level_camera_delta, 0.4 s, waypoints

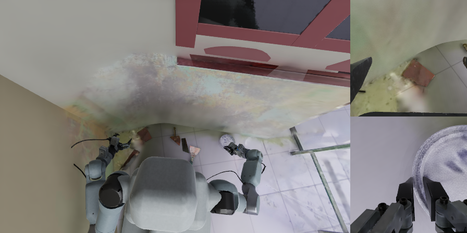R 439 1390 218, -42 84 34, 65 1 76, 13. L -333 1075 245, 27 61 74, 94 -2 -33, 101. Camera 1433, 1 94 34, 100 -1 0

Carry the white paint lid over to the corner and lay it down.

R489447491501499500492
